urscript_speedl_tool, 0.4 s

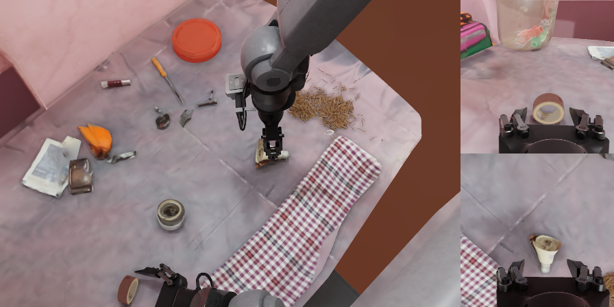R 88 897 475, 8 100 1, -5 0 100, 72. L -191 937 174, -84 49 25, 28 0 96, 72. Camera 968, 0 89 45, 100 0 0

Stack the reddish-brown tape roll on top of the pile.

speedl(in_tool([0.000, 0.000, 0.000, 0.00, 0.00, 0.00]), a=5) # right
rq_move(49) # right
speedl(in_tool([0.000, 0.000, 0.000, 0.00, -0.02, 0.00]), a=5) # left
rq_move(203) # left
